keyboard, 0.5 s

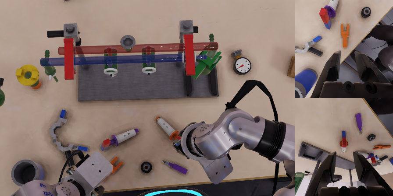R 80 838 156, -19 96 21, -77 -1 -63, 37. L -112 870 65, 28 93 26, 72 -2 -70, 30. Camera 927, 0 96 28, 100 0 0

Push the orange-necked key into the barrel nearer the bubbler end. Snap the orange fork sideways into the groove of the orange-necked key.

R> w1
